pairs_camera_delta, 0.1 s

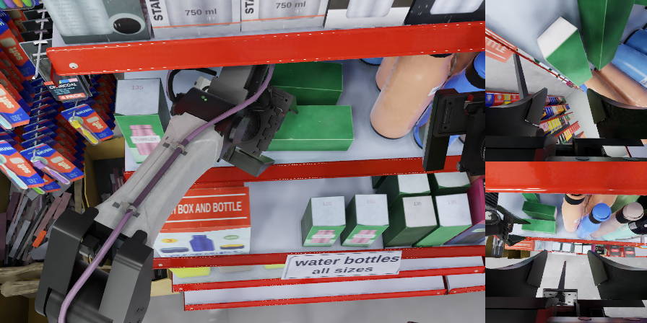R 277 -43 653, -9 -55 83, 99 -10 5, 87. L 58 -45 855, 31 -2 95, 43 -89 -16, 86. Camera 884, 0 -38 -93

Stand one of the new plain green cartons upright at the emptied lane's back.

R: position x=+0 y=+0 z=+0 | L: position x=+9 y=+0 z=+12 rotation rx=-13.1 ry=+6.7 rz=-9.8 grip=+1
